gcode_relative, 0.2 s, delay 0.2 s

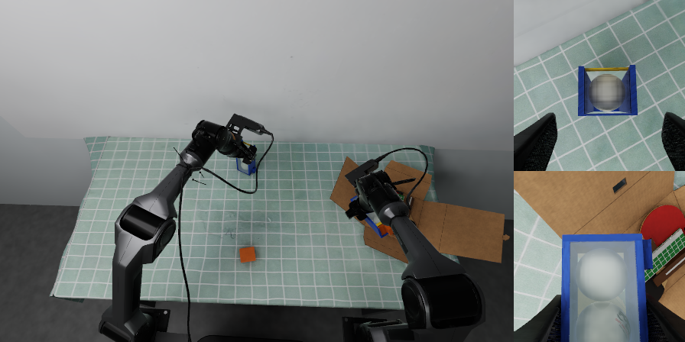R 324 -318 139, 15 -28 -95, 47 -82 32, 52. L 495 61 163, 44 -22 -87, -46 -89 -1, 78. Camera -7 -4 911, 50 1 -87, 3 -100 0

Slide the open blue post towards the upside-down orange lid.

T1 G91 G1 X11.0 Y-18.5 Z-3.7 A3.1 B-3.6 C-7.0 S10.5
T2 G91 G1 X0.0 Y0.0 Z0.0 A0.0 B0.0 C0.0 S80.1
